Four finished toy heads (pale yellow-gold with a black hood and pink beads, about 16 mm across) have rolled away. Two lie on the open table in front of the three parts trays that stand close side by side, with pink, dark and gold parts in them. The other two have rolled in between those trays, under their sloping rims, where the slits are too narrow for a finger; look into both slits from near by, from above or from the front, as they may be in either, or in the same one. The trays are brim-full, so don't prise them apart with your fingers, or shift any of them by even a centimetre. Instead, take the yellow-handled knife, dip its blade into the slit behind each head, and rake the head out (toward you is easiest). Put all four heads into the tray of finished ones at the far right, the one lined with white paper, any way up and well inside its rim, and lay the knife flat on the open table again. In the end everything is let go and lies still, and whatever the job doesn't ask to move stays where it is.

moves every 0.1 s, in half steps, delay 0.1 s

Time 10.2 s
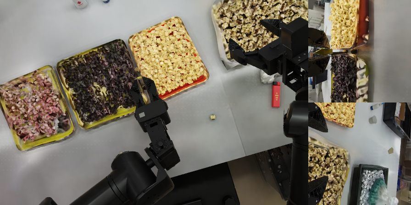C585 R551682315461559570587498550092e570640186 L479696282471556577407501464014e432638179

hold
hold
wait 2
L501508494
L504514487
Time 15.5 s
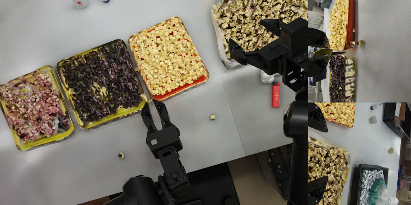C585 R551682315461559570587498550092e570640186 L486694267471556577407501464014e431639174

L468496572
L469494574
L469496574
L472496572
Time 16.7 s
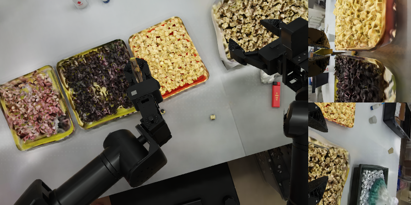C585 R551682315461559570587498550092e570640186 L473696296471556577407501464014e431634190

L509512481
L513506470
L517502460
L520502453
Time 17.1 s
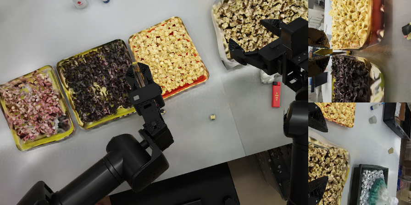C585 R551682315461559570587498550092e570640186 L475697292470556577407501464014e432635188

L522502451
L523502449
L523502449
L521502449e496504487
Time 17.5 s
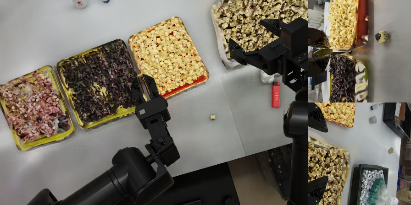C585 R551682315461559570587498550092e570640186 L479697283470556578407501464014e431637184

L521502449e496504487
L522502451
L523502449
L520502455
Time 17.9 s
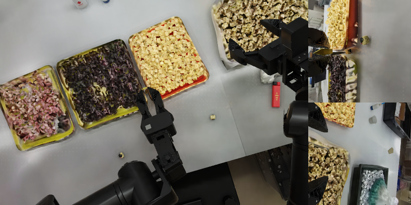C585 R551682315461559570587498550092e570640186 L483697273470556578407501464014e431638180

L516502462
L510500479
L504500490
hold
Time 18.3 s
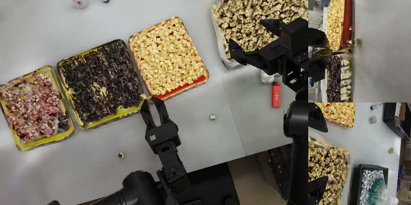C585 R551682315461559570587498550092e570640186 L485698267471556577407501464014e431639178

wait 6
L505500505
L509500508
L507500505
L504500501
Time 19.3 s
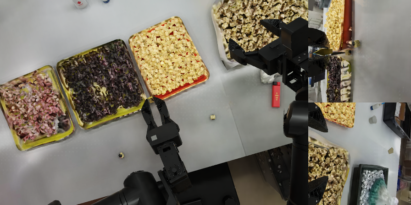C585 R551682315461559570587498550092e570640186 L486698267471556577407501464014e432639178

L505500485
L507500471
L510502463
L508502465
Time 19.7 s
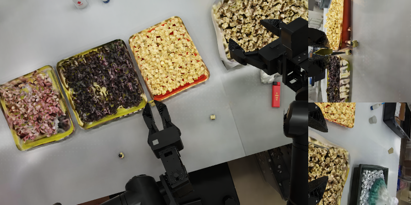C585 R551682315461559570587498550092e570640186 L487697264471556578407501464014e432639176

L505502481
L501502494
hold
hold
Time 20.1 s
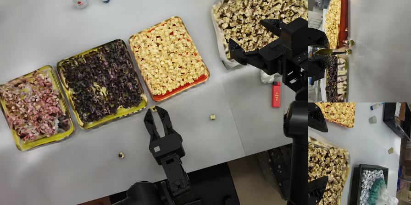C585 R551682315461559570587498550092e570640186 L488698260471556577407501464014e432640174

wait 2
L500484502
L499468504
L488452520499496496490
L476442533497494493490
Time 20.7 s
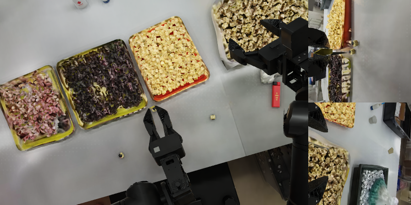C585 R551682315461559570587498550092e570640186 L487694261471557577407501464014e430639175

L459442538494490485490
L448452532491486478490
L434470507489478472490e460494473
L427484486484474465490e457496452
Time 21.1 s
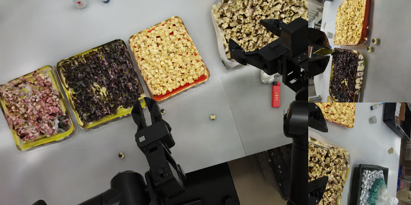C585 R551682315461559570587498550092e570640186 L479684266472565571411510455014e422636176

L423500465479470458490
L419498464479468456490
L418500460479468456490
L415498463481468456490
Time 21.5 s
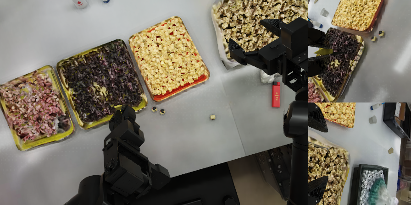C585 R551682315461559570587498550092e570640186 L465685258483583553429527435014e412634166

L415502461479468456490
L416504459479468458490
L414508455480468460490
L415516449481468458490
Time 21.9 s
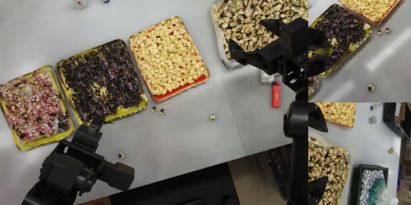C585 R551682315461559570587498550092e570640186 L449686249503593536457534416014e398626155

L416526443478468460490
L415532441478468460490
L413538437476468460490
L409540436476468462490
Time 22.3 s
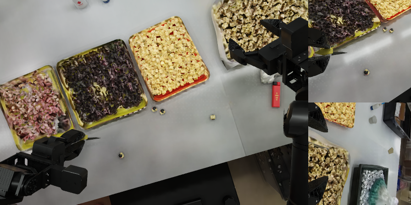C585 R551682315461559570587498550092e570640186 L436691237529593524488528405014e388613143

L411542436478466462490e489462458
L412544434476466462490e500480465
L423540440478470464490
L431536450483476471490
